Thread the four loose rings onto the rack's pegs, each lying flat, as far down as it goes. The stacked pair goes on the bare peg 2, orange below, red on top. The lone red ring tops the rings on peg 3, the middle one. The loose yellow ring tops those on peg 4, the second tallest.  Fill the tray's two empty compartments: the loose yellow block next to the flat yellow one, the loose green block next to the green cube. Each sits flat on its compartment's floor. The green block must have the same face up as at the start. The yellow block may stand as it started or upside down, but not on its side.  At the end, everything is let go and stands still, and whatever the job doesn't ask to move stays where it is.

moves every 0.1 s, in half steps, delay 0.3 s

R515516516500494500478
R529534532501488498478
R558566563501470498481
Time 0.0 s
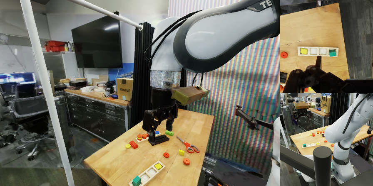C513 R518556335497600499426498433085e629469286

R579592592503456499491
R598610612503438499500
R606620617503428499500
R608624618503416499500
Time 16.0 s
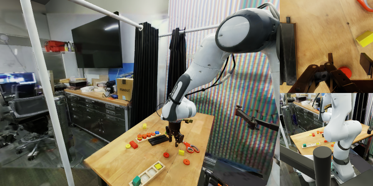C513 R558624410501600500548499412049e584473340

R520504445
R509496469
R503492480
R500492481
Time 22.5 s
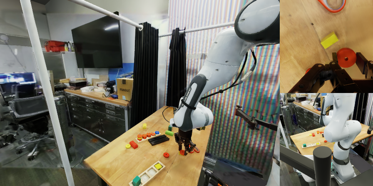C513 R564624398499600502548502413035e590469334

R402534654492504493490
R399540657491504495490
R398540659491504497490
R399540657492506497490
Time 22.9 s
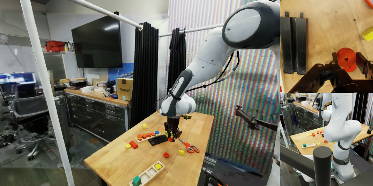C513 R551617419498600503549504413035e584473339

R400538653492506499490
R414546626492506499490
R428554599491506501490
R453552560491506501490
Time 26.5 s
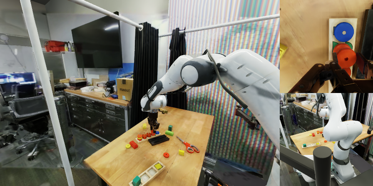C513 R527627456501600499547498412035e567500364

R501502504
hold
hold
R500504500
hold
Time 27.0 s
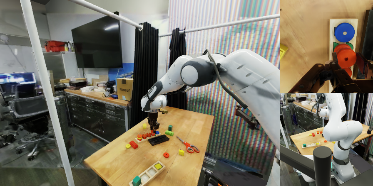C513 R527627456501600499547499412035e567500364

R498504499
hold
R500504500
R500504500
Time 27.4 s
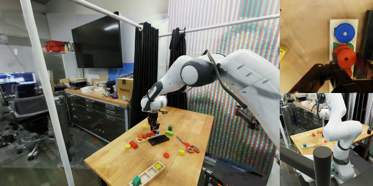C513 R527627456501600500547499412035e567500364

R500504500
R500506500
R499506502
R499506502
R499506502
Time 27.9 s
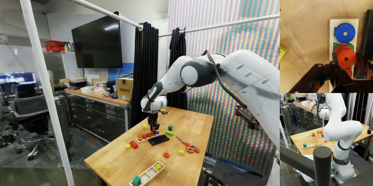C513 R527628456501600500547499412035e567500364

R499504502
hold
hold
hold
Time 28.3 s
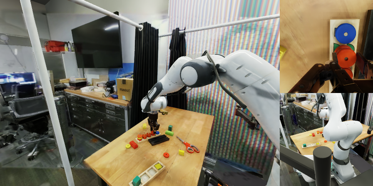C513 R527629456501600500547499412035e567501364

hold
R499500502499500502530
R499500502499500502530
R499500502500500500530
R497500501500498500521
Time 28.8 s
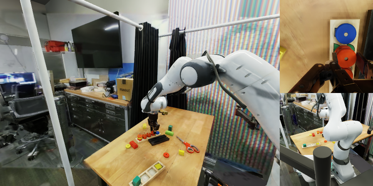C513 R527629456501600500547499412035e567501364

R499480496500498500513
R500462487
R514456443
R529454398
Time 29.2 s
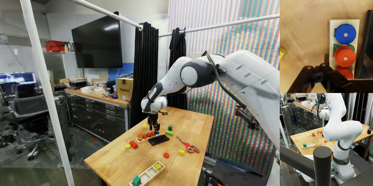C513 R528629456500600499547499412062e567500364

R544464348
R555470318
R563476302
R568478295
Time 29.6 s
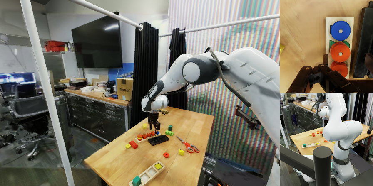C513 R528626452499600500547500412064e568496361

R568478299
R568480306503504497500
R558488340
R548498373
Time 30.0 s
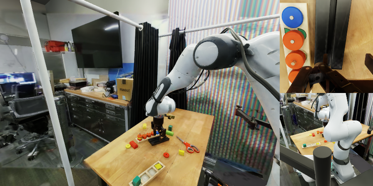C513 R534626429499600499548499412064e573484351

R534498419
R523494453
R515490476
R510488484
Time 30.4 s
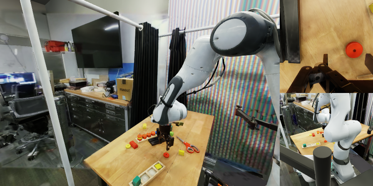C513 R540626408499600499548500412064e578476341

R509488488
R509488486
R509488488
R505490491
